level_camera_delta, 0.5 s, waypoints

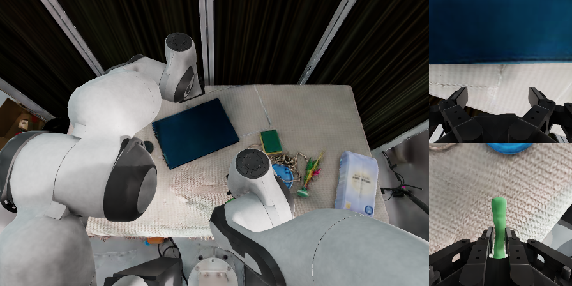R 83 789 129, 1 100 -4, 54 -4 -84, 16. L -108 806 522, -6 99 13, -92 0 -39, 85. Camera 869, 0 93 37, 100 0 0

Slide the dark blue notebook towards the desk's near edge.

R651475491504499502484 L513517509499500501500
